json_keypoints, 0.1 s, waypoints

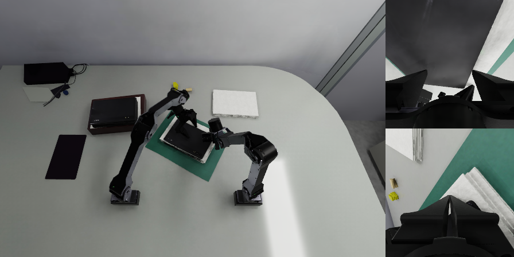R 353 -135 52, 63 13 -77, -75 -16 -64, 0. L 350 -23 61, -37 -47 -80, 87 -48 -12, 85. Camera -198 -16 1028, 50 -1 -86, 0 -100 1
{"right": {"points": [277.8, -150.2, 143.8, 360.6, -133.0, 58.1, 345.6, -136.1, 45.3]}, "left": {"points": [394.9, 33.3, 157.5, 395.4, -48.2, 55.1, 304.8, 2.3, 67.8]}}

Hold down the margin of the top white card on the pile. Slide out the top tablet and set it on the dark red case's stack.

{"right": {"points": [275.5, -152.5, 139.9, 357.1, -135.7, 53.0, 341.9, -138.9, 40.4]}, "left": {"points": [377.1, 42.9, 157.3, 376.8, -38.1, 54.1, 285.5, 13.4, 68.3]}}
